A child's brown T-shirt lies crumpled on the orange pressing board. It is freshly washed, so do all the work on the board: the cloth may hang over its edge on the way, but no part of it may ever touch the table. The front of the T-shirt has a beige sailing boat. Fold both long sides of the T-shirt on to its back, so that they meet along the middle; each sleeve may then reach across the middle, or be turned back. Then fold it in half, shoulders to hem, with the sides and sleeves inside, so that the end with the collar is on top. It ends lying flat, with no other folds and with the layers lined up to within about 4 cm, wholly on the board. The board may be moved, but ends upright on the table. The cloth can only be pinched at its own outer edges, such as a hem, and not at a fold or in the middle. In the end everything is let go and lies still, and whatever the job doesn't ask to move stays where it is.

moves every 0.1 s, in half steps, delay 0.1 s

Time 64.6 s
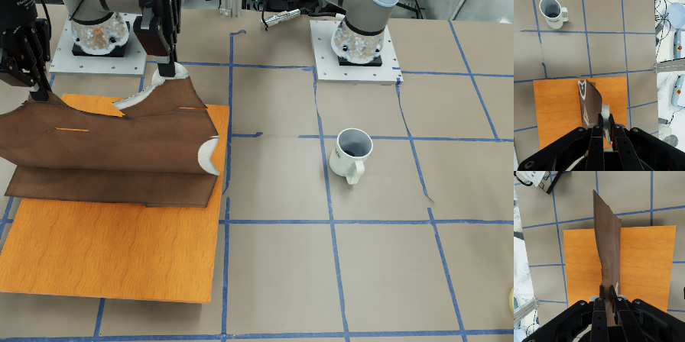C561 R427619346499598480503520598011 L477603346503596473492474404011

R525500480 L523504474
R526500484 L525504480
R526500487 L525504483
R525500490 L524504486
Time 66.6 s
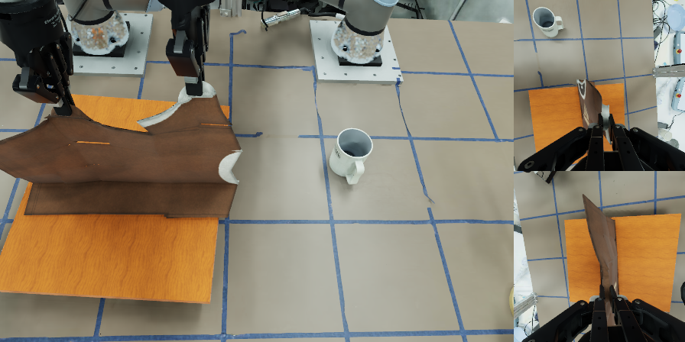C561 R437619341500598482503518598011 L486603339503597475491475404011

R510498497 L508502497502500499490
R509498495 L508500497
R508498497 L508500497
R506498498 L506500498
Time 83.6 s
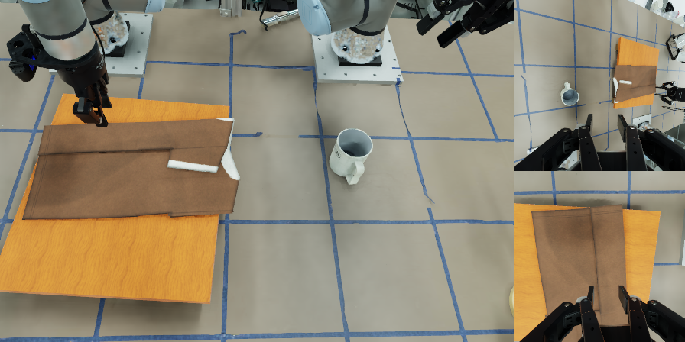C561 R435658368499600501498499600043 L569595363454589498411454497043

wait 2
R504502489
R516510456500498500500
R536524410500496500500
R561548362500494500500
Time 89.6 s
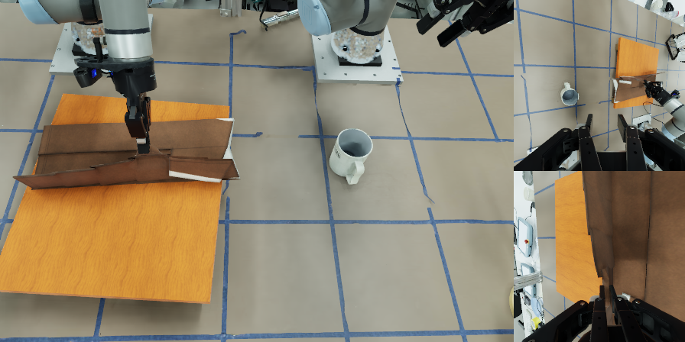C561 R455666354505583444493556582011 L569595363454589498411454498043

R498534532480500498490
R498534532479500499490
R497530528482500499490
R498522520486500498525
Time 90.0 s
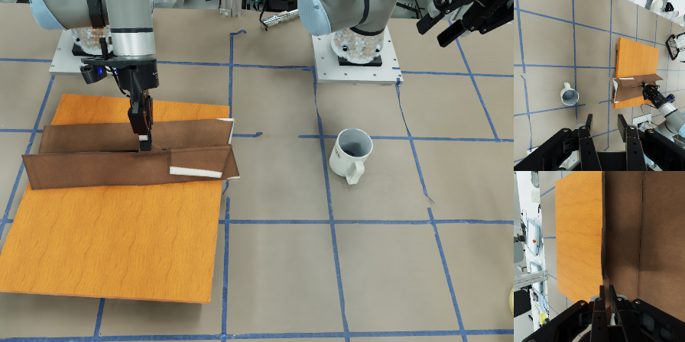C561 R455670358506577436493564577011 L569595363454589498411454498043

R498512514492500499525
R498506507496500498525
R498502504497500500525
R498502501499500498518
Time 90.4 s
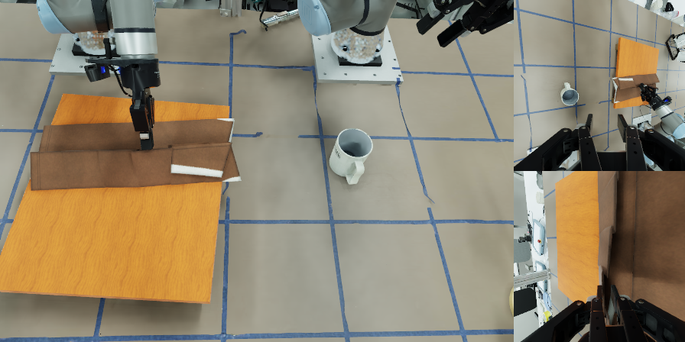C561 R454672359506575434493567574026 L569595363454589498411454498043

hold
hold
hold
hold
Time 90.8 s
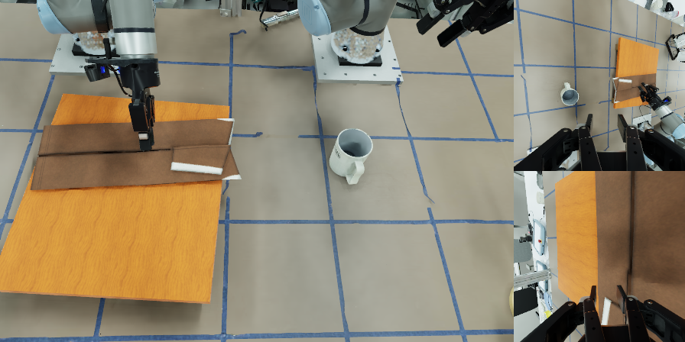C561 R454672360506574433494567574036 L569595363454589498411454498043

hold
hold
hold
hold
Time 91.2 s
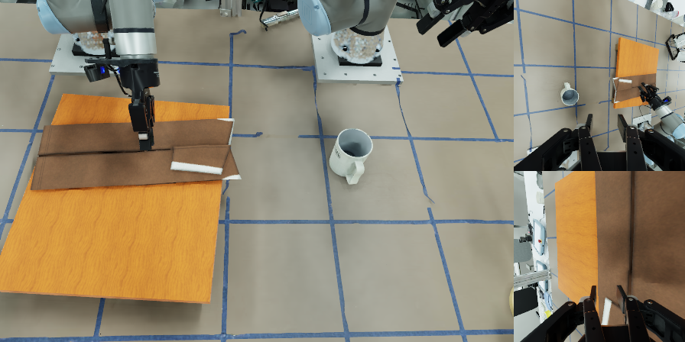C561 R454672359506574433494567574036 L569595363454589498411454498043

R499474521
R498446540
R497408548515500503507
R496414544515500503507
R497390541531500503507
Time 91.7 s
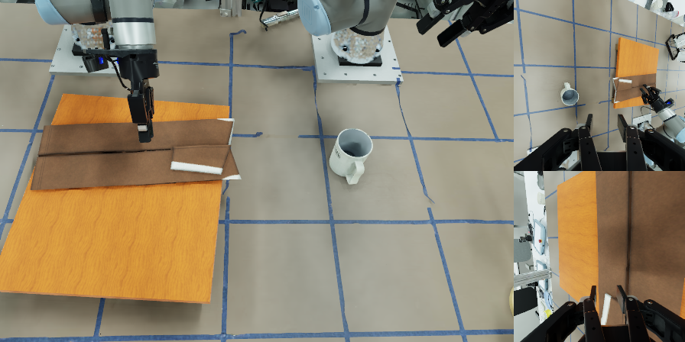C561 R454667363506576435494566575036 L569595363454589498411454498043

R497412531525500503507
R497434522520500502500
R498458514511500501500
R498478507
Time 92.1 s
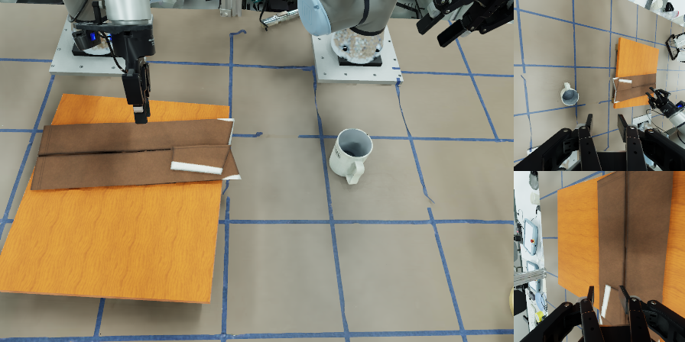C561 R454657367505582443492557582043 L569595363454589498411454498043

R500488503
R500492500
R500496500
hold
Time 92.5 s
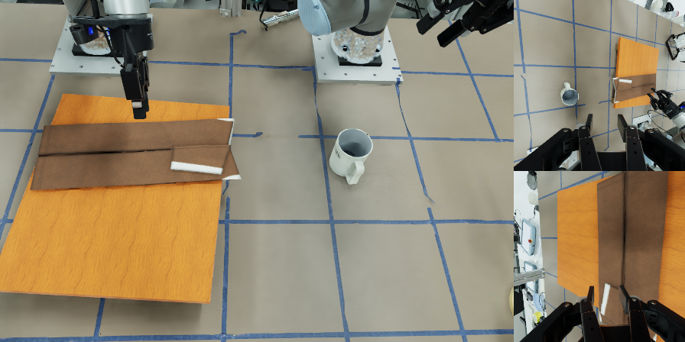C561 R454655367505583444492556583043 L569595363454589498411454498043

hold
hold
hold
R504504499501498502500
R516512498507488505500
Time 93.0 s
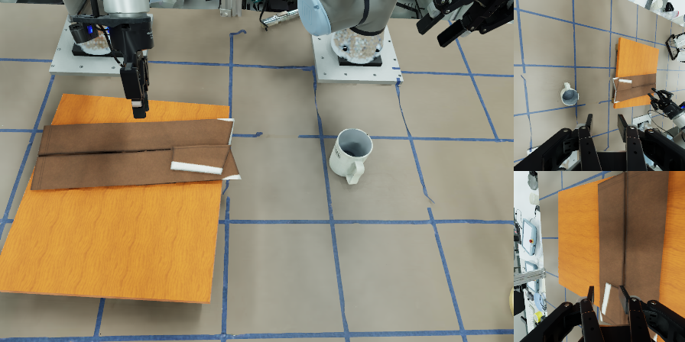C561 R454654367505583444492556582043 L569595363454589498411454498043

R535522495513474513500
R558532492522456521500
R581542492528438529500
R600554497536422535500
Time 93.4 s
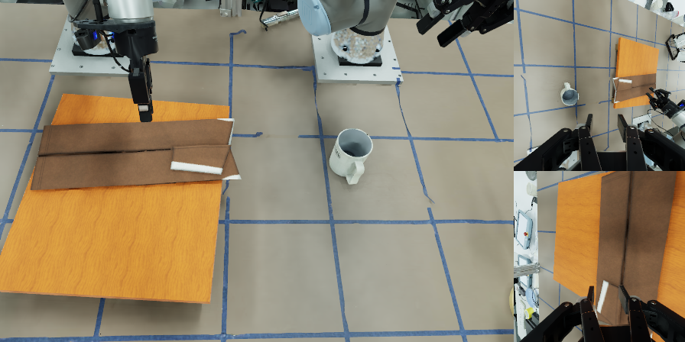C561 R457657367506585448482552584043 L569595363454589498411454498043

R618564503541408539500
R628572510544398539500
R634578521547392539500
R636580530547388537500
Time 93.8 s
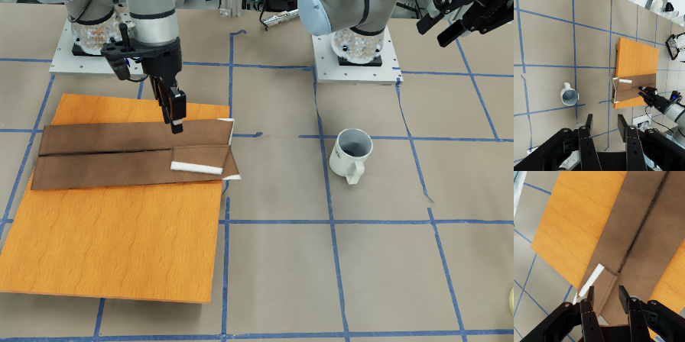C561 R470664366508594465446533578043 L569595363454589498411454498043

R630580537545390534500
R620576542542396528500
R606568543539408523500
R586558541532424518500
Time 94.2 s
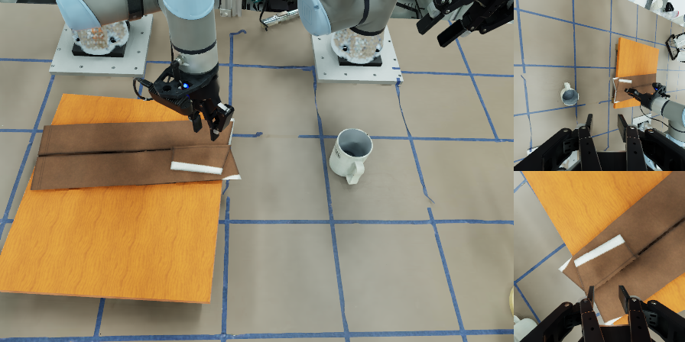C561 R486673370505599487414511550043 L569595363454589498411454498043

R565544533526444513500
R541528523516464508500
R524516514509478505500
R512508508504488502500
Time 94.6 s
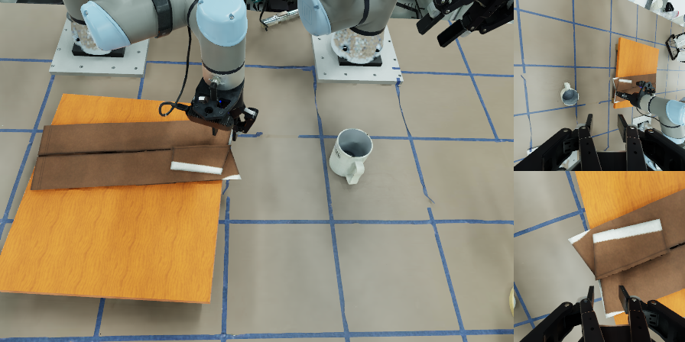C561 R495679374501600498404501526043 L569595363454589498411454498043

R507504505503494500500
R502502503
hold
hold
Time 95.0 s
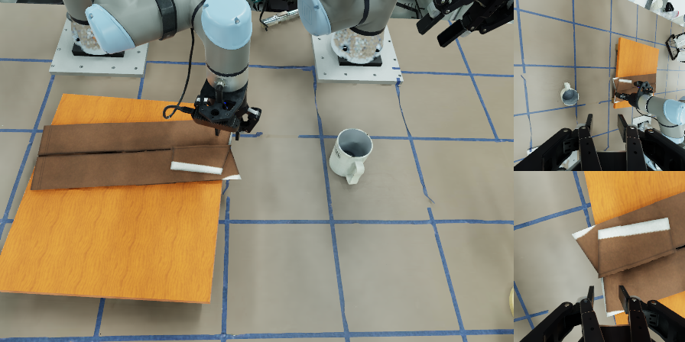C561 R496679375500600500403500523043 L569595363454589498411454498043

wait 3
R500502500
R500504500
R498506501
R500506503
R498508504
R498508504
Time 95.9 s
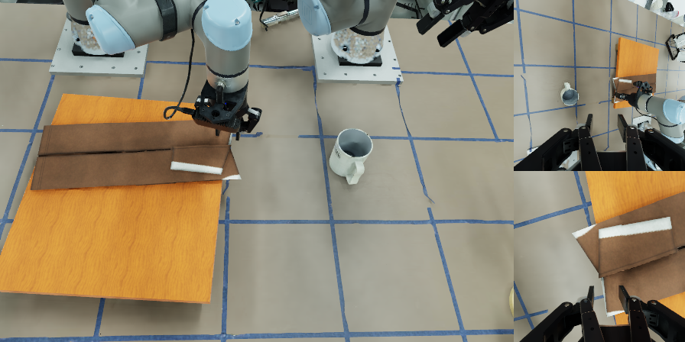C561 R496680375500600500403500523043 L569595363454589498411454498043

R498508504
R499510506
R499510506
R499510506
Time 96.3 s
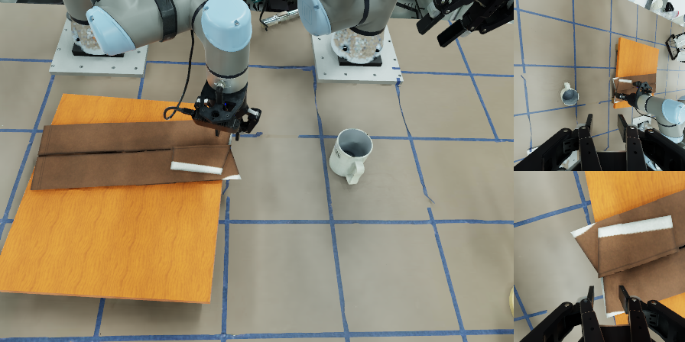C561 R496681375500600500403500523043 L569595363454589498411454498043

R499508506
R498508504
R498508504
R500508503
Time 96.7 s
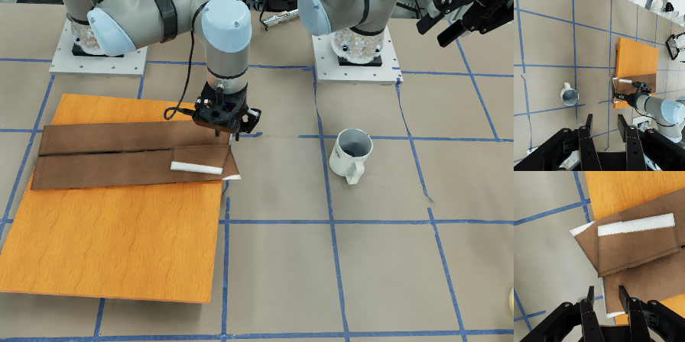C561 R496682376500600500403500523043 L569595363454589498411454498043

R498508501
R498508501
R498510501
R498510501
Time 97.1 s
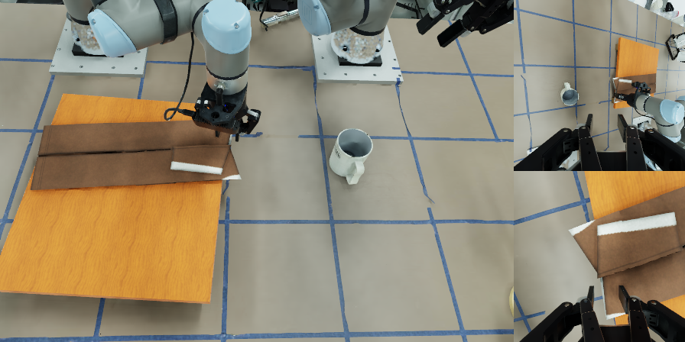C561 R496682376500600500403500523043 L569595363454589498411454498043

R498510501
R498510501
R498510501
R500500500
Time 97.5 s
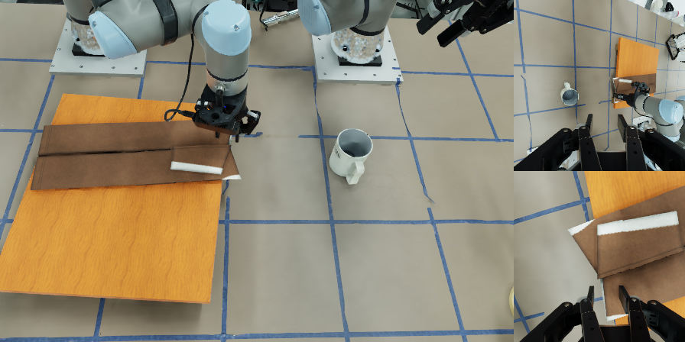C561 R496683376500600500403500523043 L569595363454589498411454498043

hold
hold
R498496501
R500496500
R500488500
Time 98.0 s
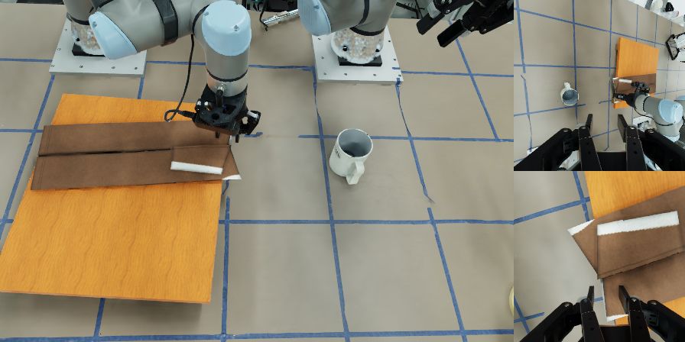C561 R496683376500600500403500523043 L569595363454589498411454498043

R500480500
R500482500500500500460
R500484500499500498460
R500490500499500498460
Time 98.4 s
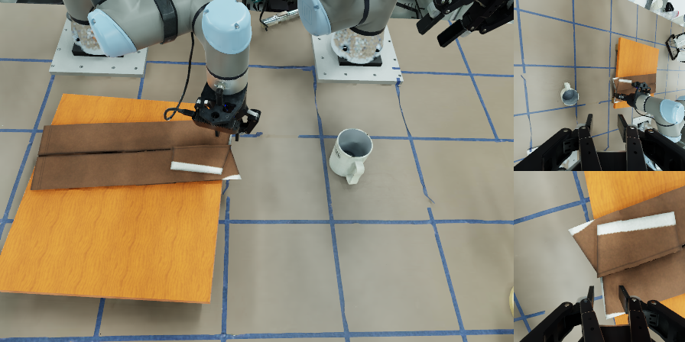C561 R495682376500600501403500523043 L569595363454589498411454498043

R500494500
R500496500500500500469
R500498500500500500483
R500500500500500500489
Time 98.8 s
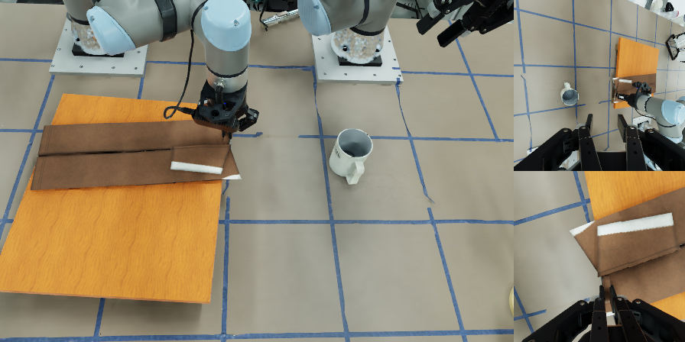C561 R496681376501600500403500523012 L569595363454589498411454498043

R500500500500500500489
R499500498500500500489
R499500498
R499500498
R500500500
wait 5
R532480502504496499490
R563462506510490500490
R593444510513482500490
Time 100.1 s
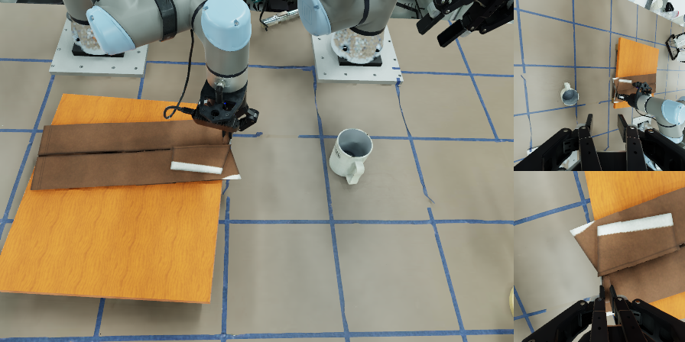C561 R496680376501600501402500522011 L569595363454589498411454498043

R611436514514474499490
R622430515512470498490
R626428514507466499490
R560420508503466498490
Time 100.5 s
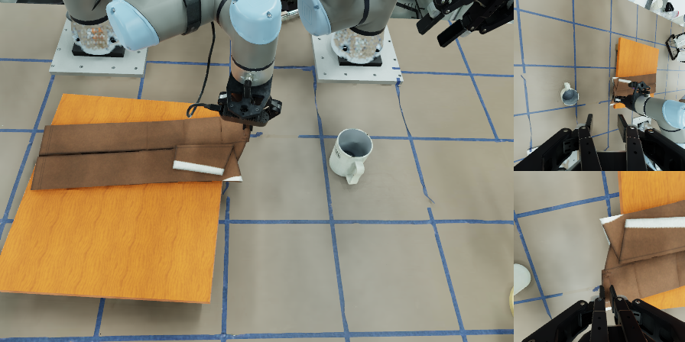C561 R509673377501600506401500513011 L569595363454589498411454498043

R494414502500468497490
R431408494496472495490
R390402488492474493490
R366400486488478492490
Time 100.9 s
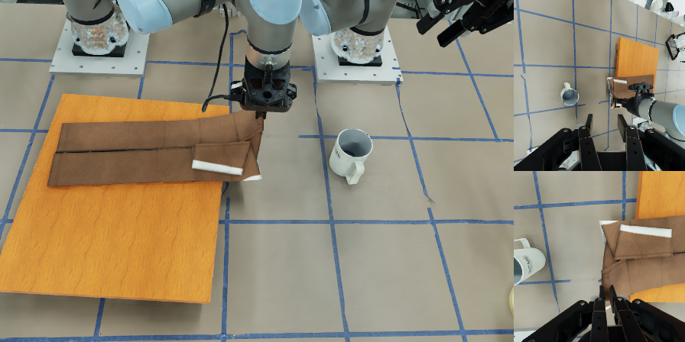C561 R511663378501600507400501500011 L569595363454589498411454498043

R356400487485480491490
R351400486488486492490
R349400487493492491490
R349402487497496492490
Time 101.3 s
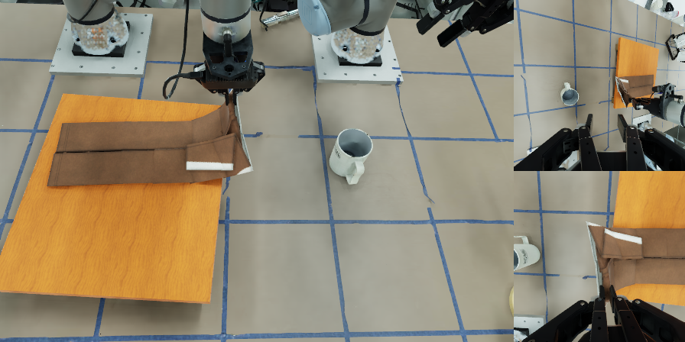C561 R495650376505600502400505491011 L569595363454589498411454498043

R349402487498498491490
R386426491501498494490
R421450494
R455472498
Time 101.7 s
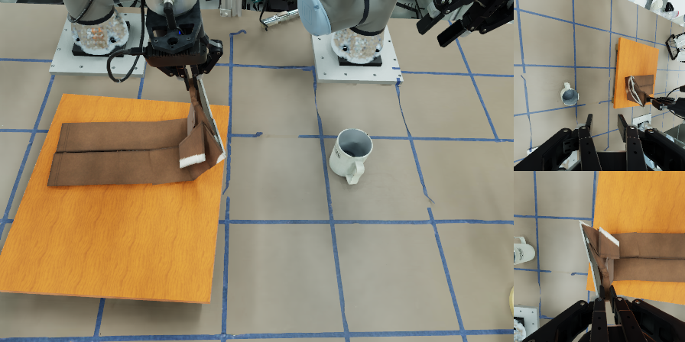C561 R476638374508600501401508490011 L569595363454589498411454498043

R479486499
R489494499
R496496498
hold
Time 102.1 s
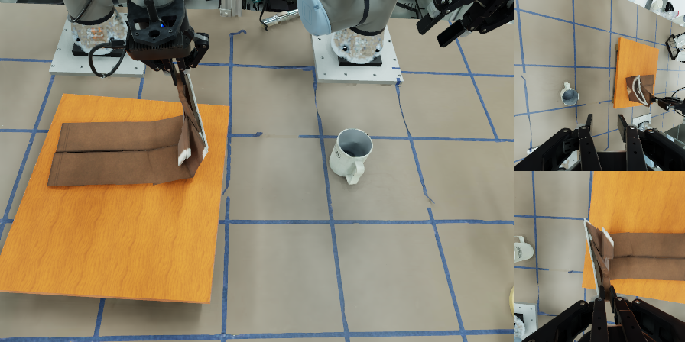C561 R474636374508600501401508489011 L569595363454589498411454498043

hold
hold
hold
hold
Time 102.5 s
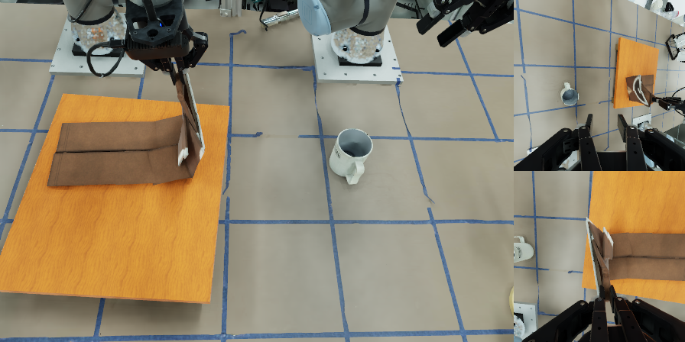C561 R474636374508600501401508489011 L569595363454589498411454498043

hold
R494502492499506498490
R486502483499510496490
R477502475499516493490
R472502468499518493490
R468502467499520493490
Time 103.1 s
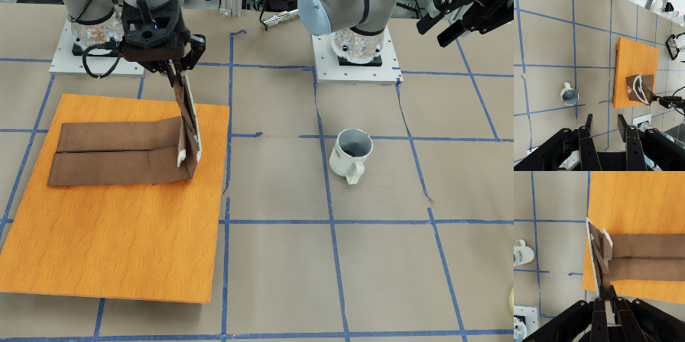C561 R472636372510600500401510493011 L569595363454589498411454498043

R471502467499518493490
R471502467499520493490
R470500465499520493490
R468500467499520493490
